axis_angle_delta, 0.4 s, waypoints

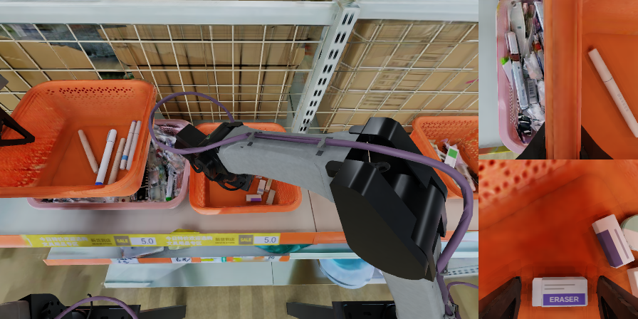R 341 -8 31, 42 -24 -87, -46 -89 2, 54. L 307 402 221, 36 -21 -91, 3 -97 23, 13. Camera 53 4 553, 53 -2 -85, -1 -100 1

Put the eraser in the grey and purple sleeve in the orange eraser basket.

right position: 0.1 -0.1 2.1; rotation: -0.51 -0.78 -0.37 0.8; gripper: 5.4
left position: 0.0 0.0 0.0; rotation: -0.79 -0.48 0.38 0.1; gripper: 0.0
